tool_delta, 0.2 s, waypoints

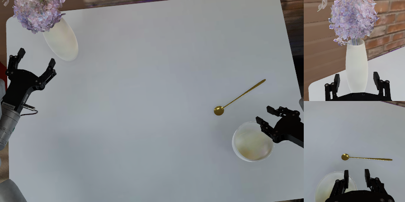R 281 899 189, -59 59 55, 73 10 68, 33. L -272 835 312, 33 14 93, 94 0 -33, 71. Camera 1010, 0 97 25, 100 0 0

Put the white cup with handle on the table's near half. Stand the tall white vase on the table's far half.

R486489496504497498496 L504504508498506500500
